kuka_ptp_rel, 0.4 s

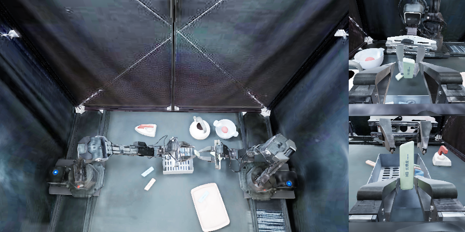R joints -45 6 72 -44 -74 6, 114 -145 115, 4 99 -15, 100 -4 3, 20. L joints 17 24 25 18 -45 -13, 117 -106 154, 5 -99 -10, -100 -5 1, 39. Camera -211 -2 1252, 44 0 -90, 1 -100 1

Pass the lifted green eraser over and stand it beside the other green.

R: GRIP(0.0)
L: PTP_REL {A1 -0.17, A2 -0.08, A3 -0.25, A4 -0.07, A5 0.31, A6 -0.02}
L: GRIP(40.2)
